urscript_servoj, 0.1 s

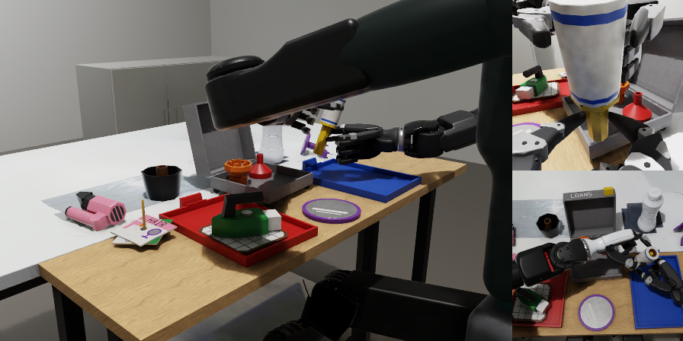R joints -34 -45 63 -7 43 -8 -28, 449 -93 107, 34 94 -4, 94 -34 -4, 19, tips 20 73 204, 16 114 201, 3 69 135, -20 76 137, -43 84 138. L joints -69 26 -76 15 -49 -4 -2, 437 -112 175, -45 -88 -12, 89 -45 -2, 46, tips 6 82 186, 9 147 182, 20 97 133, 42 104 129, 65 111 125. Camera -164 746 349, 67 -68 -29, -72 -70 0
servoj([-0.5907, -0.7835, 1.1070, -0.1172, 0.7558, -0.1480, -0.4866]) # right
rq_move(203) # right
set_thumb([0.020, 0.073, 0.204]) # right
set_index([0.016, 0.114, 0.201]) # right
set_middle([0.003, 0.069, 0.135]) # right
set_ring([-0.020, 0.076, 0.137]) # right
set_little([-0.043, 0.084, 0.138]) # right
servoj([-1.2069, 0.4526, -1.3206, 0.2626, -0.8622, -0.0718, -0.0281]) # left
rq_move(123) # left
set_thumb([0.006, 0.082, 0.186]) # left
set_index([0.009, 0.147, 0.182]) # left
set_middle([0.020, 0.097, 0.133]) # left
set_ring([0.042, 0.104, 0.129]) # left
set_little([0.065, 0.111, 0.125]) # left

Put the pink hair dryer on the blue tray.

rq_move(255) # right
servoj([-1.2066, 0.5000, -1.3121, 0.2946, -0.8724, -0.1131, -0.0989]) # left
rq_move(86) # left
set_thumb([0.005, 0.079, 0.186]) # left
set_index([0.009, 0.151, 0.181]) # left
